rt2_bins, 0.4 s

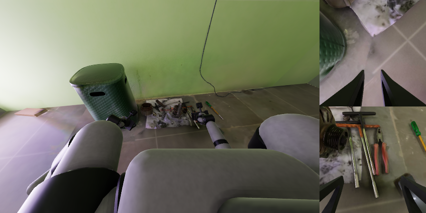R 581 -283 186, 73 -13 -68, 3 -98 22, 89. L 461 272 201, 40 -28 -87, -57 -82 0, 25. Base. Camera 61 61 816, 70 0 -71, 0 -100 0

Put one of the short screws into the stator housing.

0 128 128 128 128 128 128 2 128 128 128 128 128 128 185 144 126 125
